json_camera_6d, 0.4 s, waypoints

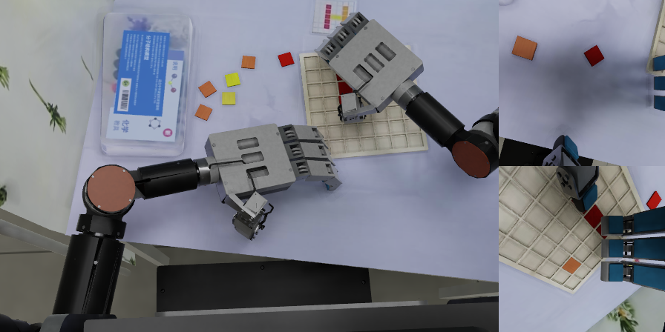R 185 -153 964, 25 11 96, 14 98 -15, 17, tips -99 -68 134, -90 -97 126, -65 -113 123, -39 -129 119. L 31 68 890, -15 40 90, 66 -64 39, 142, tips -105 37 147, -155 202 129, -125 219 128, -94 234 127. Camera 907, 0 -28 -96
{"right": {"position": [0.185, -0.153, 0.964], "rotation": [0.957, -0.177, -0.228, 0.145, 0.978, -0.153], "gripper": 0.017, "thumb": [-0.099, -0.068, 0.134], "index": [-0.090, -0.097, 0.126], "middle": [-0.065, -0.113, 0.123], "ring": [-0.039, -0.129, 0.119]}, "left": {"position": [0.031, 0.068, 0.890], "rotation": [-0.741, -0.650, 0.170, 0.655, -0.644, 0.394], "gripper": 0.142, "thumb": [-0.105, 0.037, 0.147], "index": [-0.155, 0.202, 0.129], "middle": [-0.125, 0.219, 0.128], "ring": [-0.094, 0.234, 0.127]}}

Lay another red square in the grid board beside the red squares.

{"right": {"position": [0.189, -0.155, 0.972], "rotation": [0.957, -0.180, -0.229, 0.148, 0.978, -0.150], "gripper": 0.021, "thumb": [-0.099, -0.069, 0.134], "index": [-0.090, -0.097, 0.126], "middle": [-0.064, -0.113, 0.122], "ring": [-0.039, -0.129, 0.119]}, "left": {"position": [0.031, 0.067, 0.890], "rotation": [-0.740, -0.650, 0.172, 0.656, -0.641, 0.398], "gripper": 0.142, "thumb": [-0.105, 0.038, 0.147], "index": [-0.154, 0.200, 0.130], "middle": [-0.124, 0.217, 0.129], "ring": [-0.093, 0.232, 0.128]}}
